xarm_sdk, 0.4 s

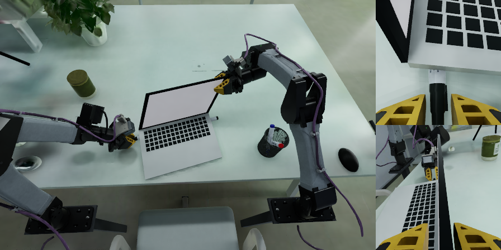R 416 -132 167, -27 95 -16, 96 25 -15, 18. L 284 200 13, 17 -71 -68, -97 -26 3, 18. Camera -71 -2 720, 50 -3 -86, -4 -100 1
right.set_servo_cartesian([416.5, -132.3, 166.9, -136.4, -77.6, 61.6])
right.set_gripper_position(164)
left.set_servo_cartesian([284.4, 199.6, 13.4, 177.4, -47.2, -73.3])
left.set_gripper_position(164)

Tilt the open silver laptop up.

right.set_servo_cartesian([415.3, -132.6, 165.6, -136.0, -76.5, 61.3])
right.set_gripper_position(457)
left.set_servo_cartesian([285.9, 199.1, 15.3, 177.8, -47.6, -73.8])
left.set_gripper_position(361)
